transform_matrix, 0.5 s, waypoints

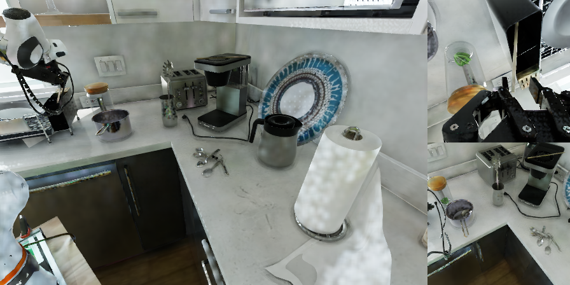R 382 599 267, 21 58 -79, -66 68 32, 37. Camera 147 -557 527, 63 57 -53, 66 -75 -1
matrix: -0.721 -0.661 0.210 0.382 -0.452 0.677 0.581 0.599 -0.526 0.324 -0.786 0.267; gripper: 0.037

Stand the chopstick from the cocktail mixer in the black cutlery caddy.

matrix: -0.725 -0.656 0.208 0.383 -0.449 0.680 0.580 0.598 -0.522 0.328 -0.788 0.268
